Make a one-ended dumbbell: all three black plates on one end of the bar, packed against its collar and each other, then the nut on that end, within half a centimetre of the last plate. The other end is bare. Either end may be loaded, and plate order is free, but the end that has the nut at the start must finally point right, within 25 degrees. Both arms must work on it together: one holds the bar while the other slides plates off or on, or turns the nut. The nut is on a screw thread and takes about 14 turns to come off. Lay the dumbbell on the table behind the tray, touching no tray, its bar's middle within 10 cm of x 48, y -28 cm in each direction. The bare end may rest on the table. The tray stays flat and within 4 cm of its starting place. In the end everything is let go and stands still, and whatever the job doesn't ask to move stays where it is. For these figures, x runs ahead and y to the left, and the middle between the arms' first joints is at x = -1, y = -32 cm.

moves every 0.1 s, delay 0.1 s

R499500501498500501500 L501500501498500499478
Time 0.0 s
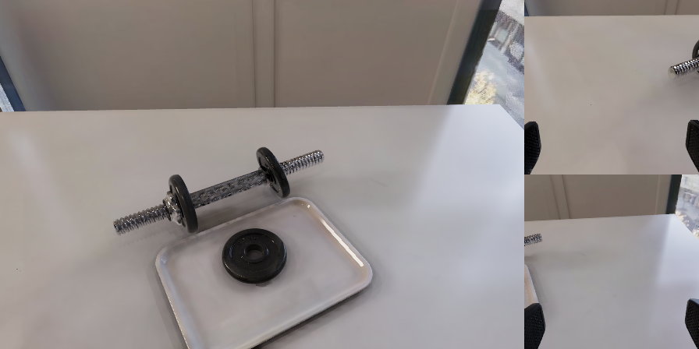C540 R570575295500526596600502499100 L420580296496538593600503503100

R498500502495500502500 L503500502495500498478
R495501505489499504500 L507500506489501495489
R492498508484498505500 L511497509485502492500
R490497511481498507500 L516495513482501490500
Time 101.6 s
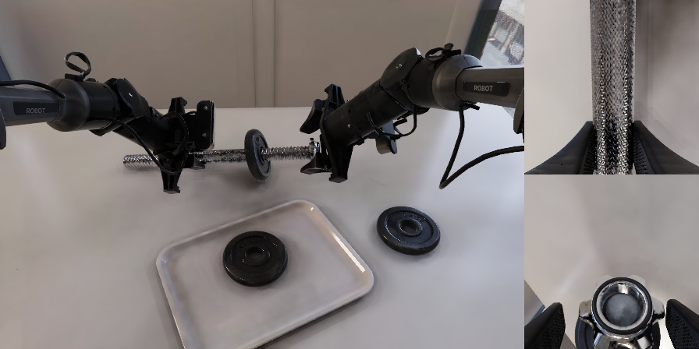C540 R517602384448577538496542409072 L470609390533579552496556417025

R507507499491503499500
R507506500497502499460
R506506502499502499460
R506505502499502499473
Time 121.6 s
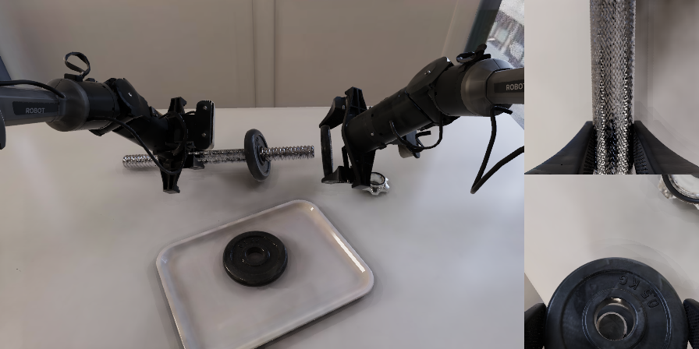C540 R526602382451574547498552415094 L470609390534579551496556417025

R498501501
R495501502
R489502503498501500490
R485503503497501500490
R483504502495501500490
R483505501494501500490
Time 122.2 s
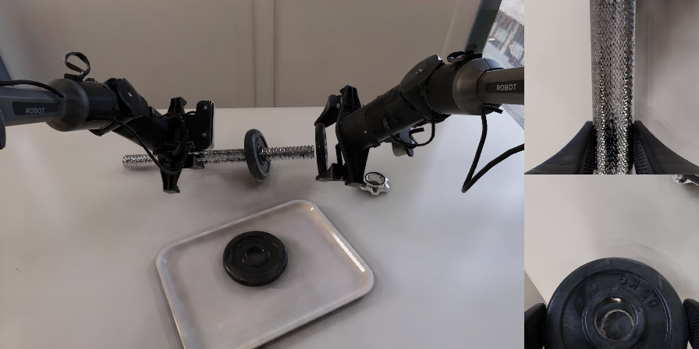C540 R522602384451574546496551414094 L470609390534579551496556417025

R480506501493501500490
R477506502492501500490
R473506503493501500490
R472507503493502500490
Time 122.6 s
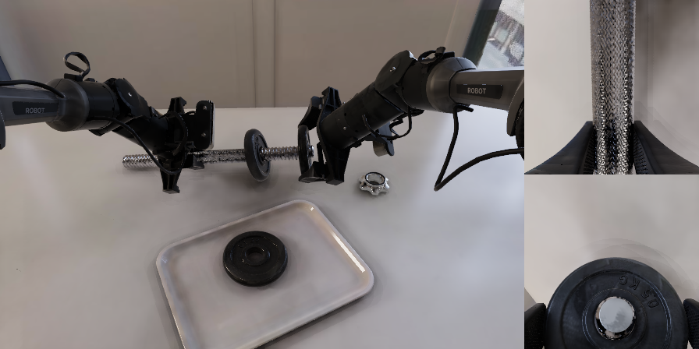C540 R514603384450577540496544410094 L470609390534579551496556417025

R473507503493502499490
R476506503494502499490
R482506502495502499490
R486506502496502499490
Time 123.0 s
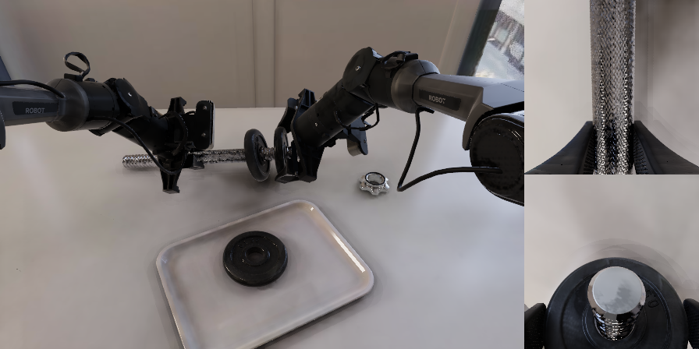C540 R505605385450579535495538407094 L470609390534579551496556417025

R489505502496501499490
R491505502497501499490
R492505501497501499490
R493505502498501499490
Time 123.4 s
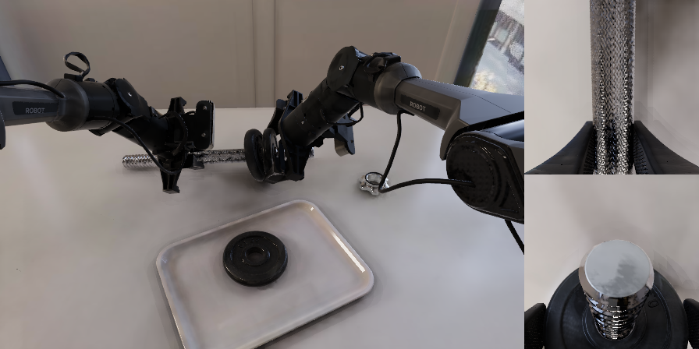C540 R501605385450580532494534406094 L470609390534579551496556417025

R495505501
R494505502498502499490
R491505503497502500490
R492505503498502500490
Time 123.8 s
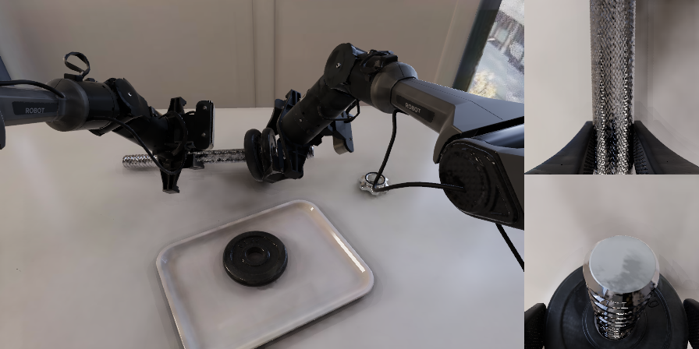C540 R501605386451582529495531405094 L470609390533579551496556417025

R493506503
R493506503
R493505503
R493506503
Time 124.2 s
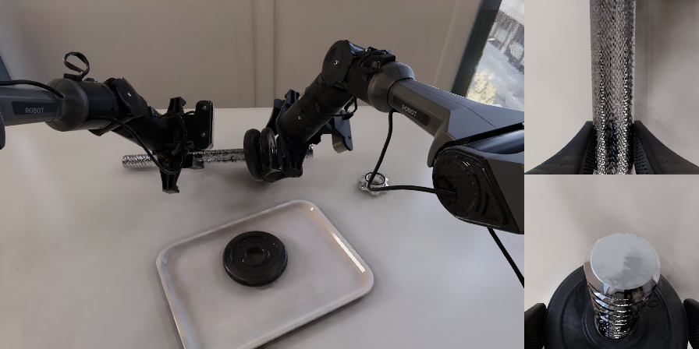C540 R501605386451582528495530405094 L470609390533579552496556417025

R493505503
R494505503
R494505502
R494505502501501500514
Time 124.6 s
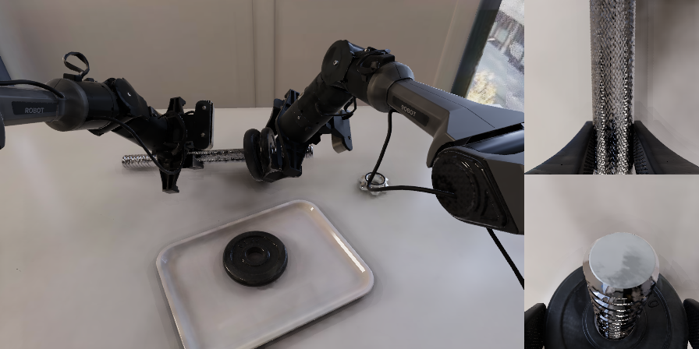C540 R501605386451582528494530405094 L470609390533579552496556417025

R494505502501501500507
R494505502501501500506
R500508501
R506510501
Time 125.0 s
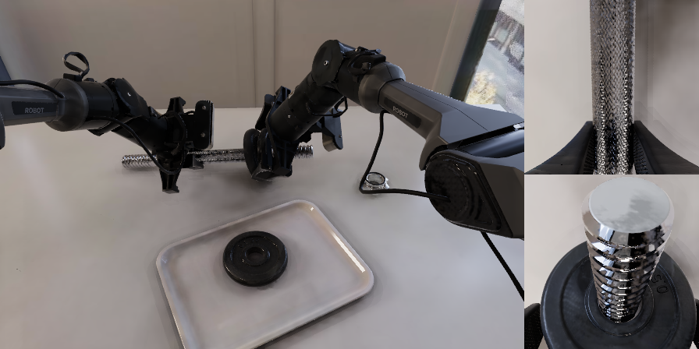C540 R496604386450581531494533406100 L470609390533579552496556417025

R509510500498501498500
R510507499500500497500
R511502498502498496500
R513491494508494492500
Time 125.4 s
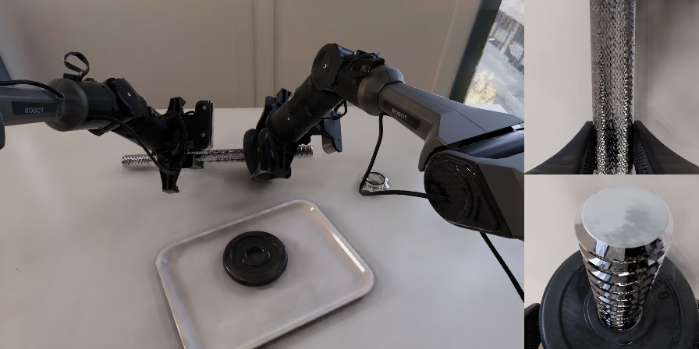C540 R498606387451581532492533406100 L470609390533579552496556417025

R514480491512490489500
R514474488516487486500
R513473486518485485500
R511477482518484484500
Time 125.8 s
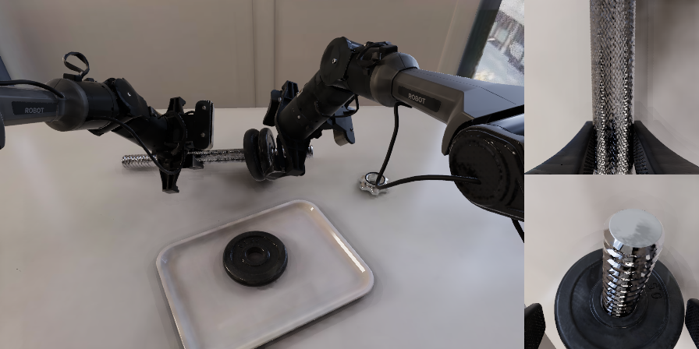C540 R503599384456581539505546411100 L470609390533579552496556417025

R509482477516483484500
R506490472514482483500
R504495469513481483500
R502500468512481483500
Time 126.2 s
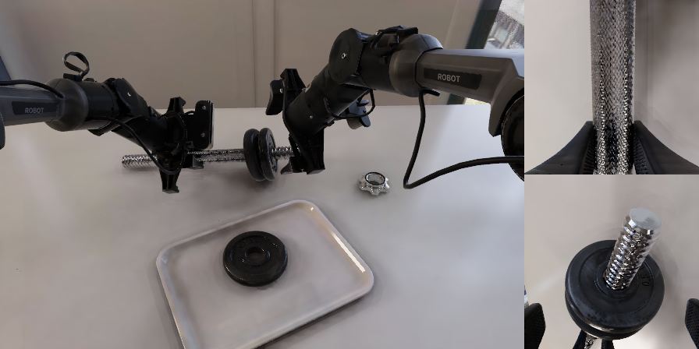C540 R506593378461580546527558423100 L470609390533579552496556417025

R501502468512480483500
R501504468512480483500
R501504468512480483500
R501504469512480483500
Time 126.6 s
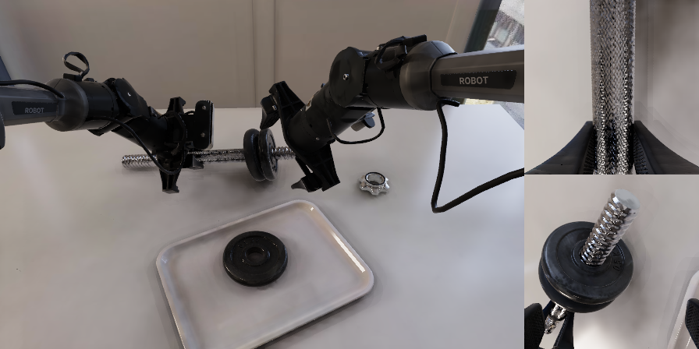C540 R507594369464579550550561439100 L470609390533579552496556417025

R500504469512479483500
R500504470512479483500
R500504470512479484500
R500504470512479484500
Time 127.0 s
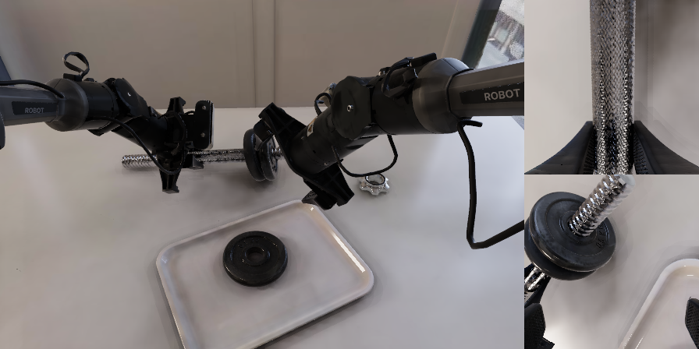C540 R507595360466578553570559459100 L470609390533579552496556417025

R500504470512479484500
R500504470512478485500
R500504470512478485500
R500505471512478485500
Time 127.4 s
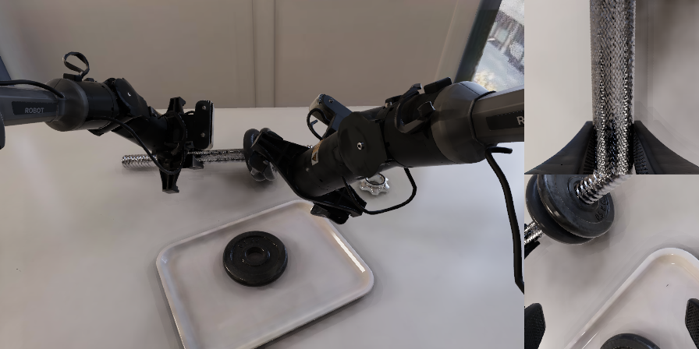C540 R507596352465575556584551483100 L470609390533579552496556417025

R500505471512479486500
R500505471512478485500
R500504470512478485500
R500504470512478486500
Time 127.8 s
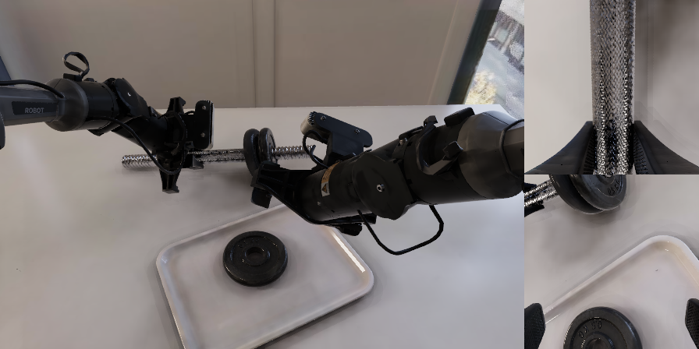C540 R508597344463573558591541507100 L470609390533579552496556417025

R500505470513478486500
R500505470513478486500
R500505470513478486500
R499504479508486491500
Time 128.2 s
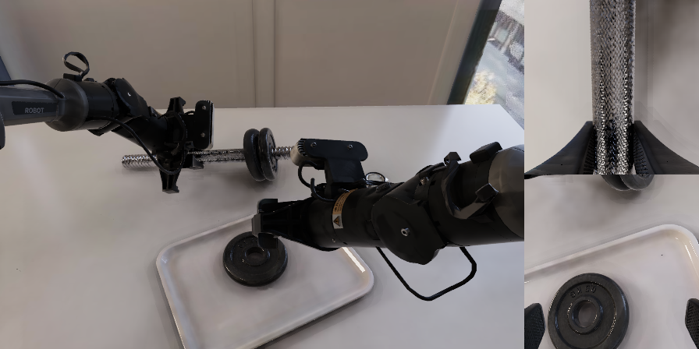C540 R508598336459570559591526533100 L470609390533579552496556417025

R498505481508486492500
R498506481507486492500
R499506481507487492500
R497508485507486491500
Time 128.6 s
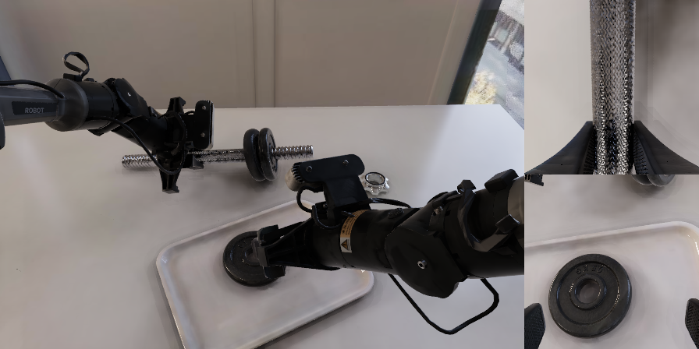C540 R508599331456568559587517546100 L470609390533579552496556417025

R495509489507487491500
R495510492506488492500
R495512492505489492500
R496514494504490493500
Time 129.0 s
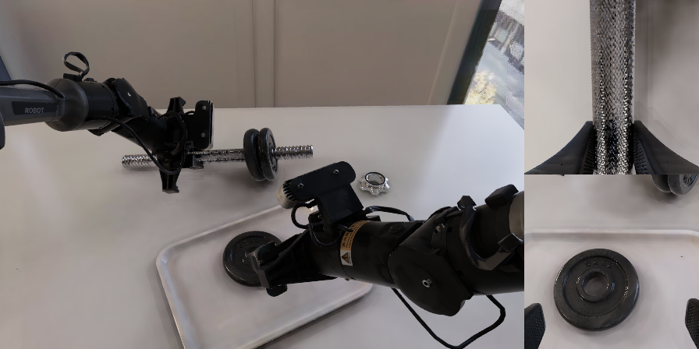C540 R506599330453565560583508556100 L470609390533579552496556417025

R496514496503491493500
R497513495502493494500
R499510494501494495500
R499507495500496496500
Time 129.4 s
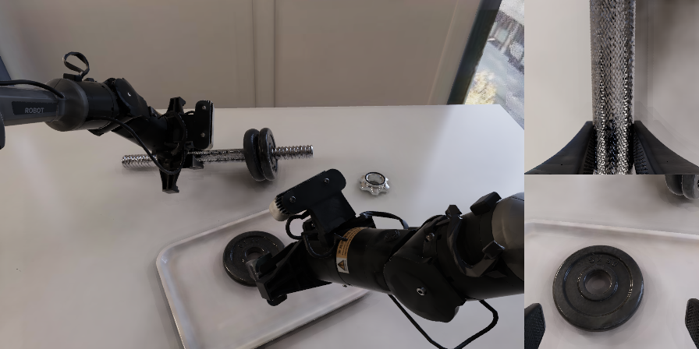C540 R505601330452565559579503561100 L470609390533579552496556417025

R500507494499497497500
R500507494499497497500
R500507494499497497500
R500507495499498497500
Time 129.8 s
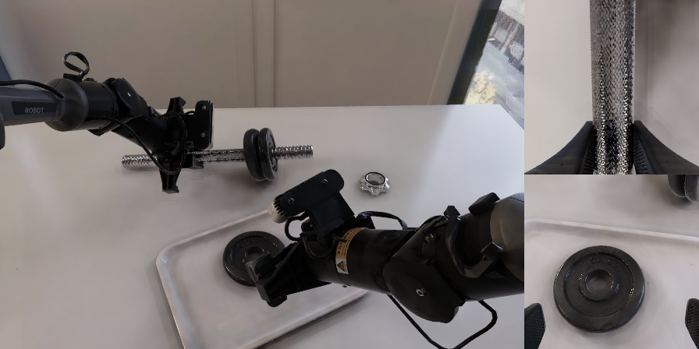C540 R505601330452565559578502562100 L470609390533579552496556417025

R501505496499499498500
R501504497
R502503498
R501502499
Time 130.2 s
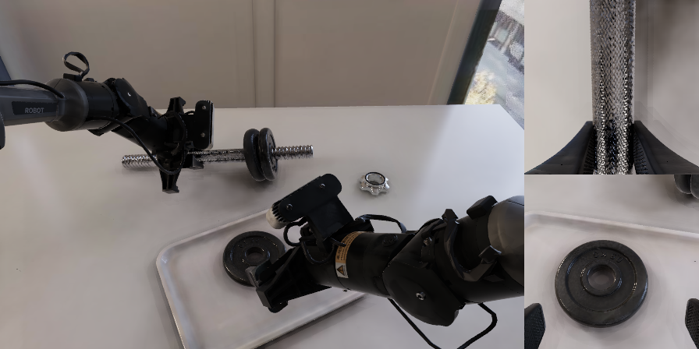C540 R505603329452566558577501563100 L470609390533579552496556417025

hold
hold
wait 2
R496502503
R492505505
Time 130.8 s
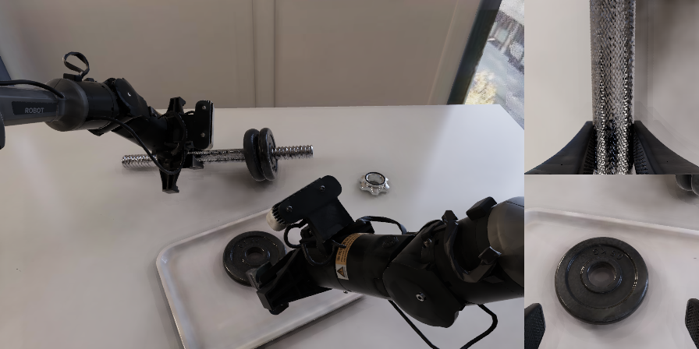C540 R505603329452566558578501563100 L470609390533579552496556417025

R483511512
R475514518
R474514521
R476511521
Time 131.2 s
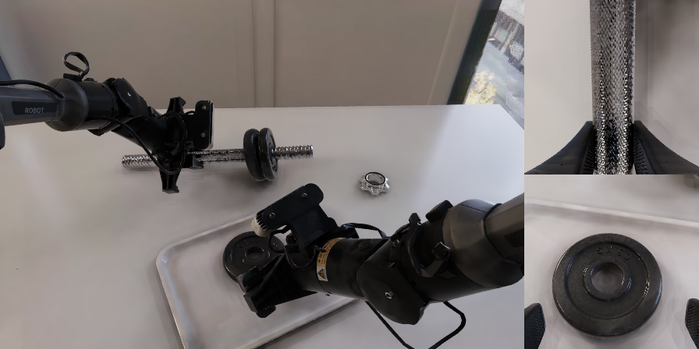C540 R499610332454569556578501563100 L470609390533579552496556417025

R483506518
R487503514502500502500
R491499511
R493497509
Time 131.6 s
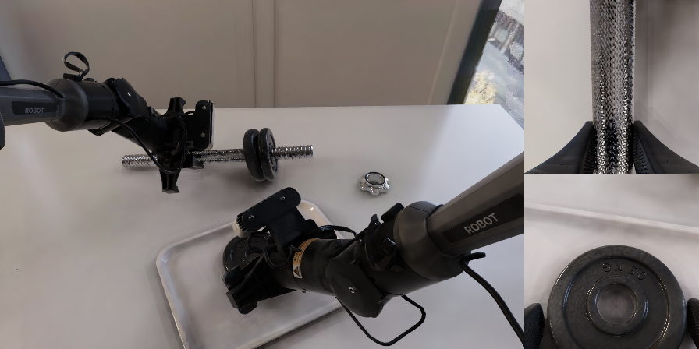C540 R495613336453568556577501563100 L470609390533579552496556417025

R495497506
R497497504
R497497503501500501471
R497497503502500501471
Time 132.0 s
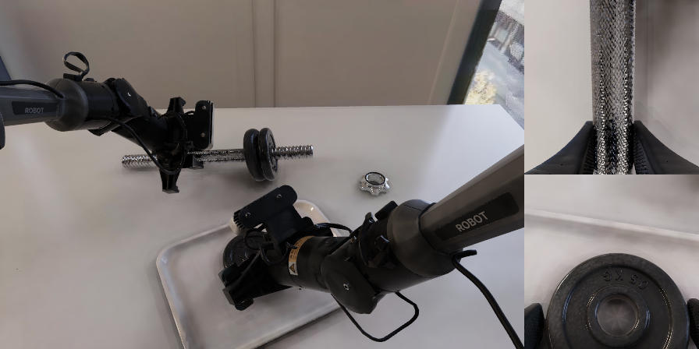C540 R495613336453568557577501563094 L470609390533579552496556417025

R498498503501500501477
R498497503501500501477
R498498503501500501477
R498495503
R498492502
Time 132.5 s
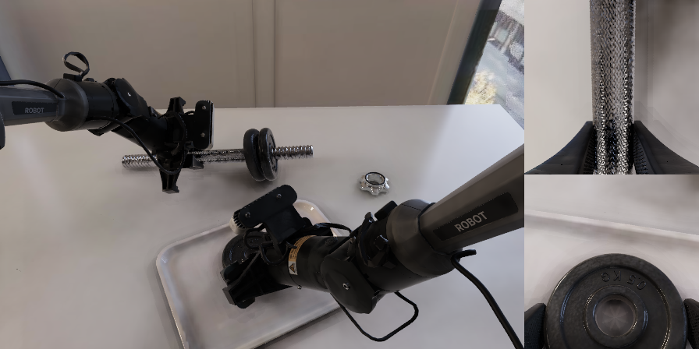C540 R495613337453568557577501563094 L470609390533579552496556417025

R498484502
R498477502
R498473502
R498469503502500502490
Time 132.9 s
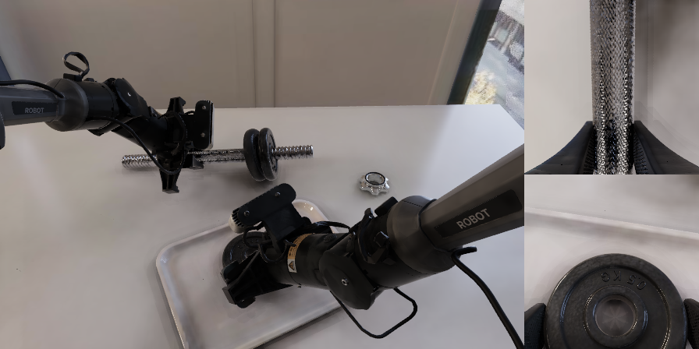C540 R495613336455571554577500563094 L470609390533579552496556417025

R496470505504500503490
R494472507506500505490
R493472509507500506490
R492472510507500506490
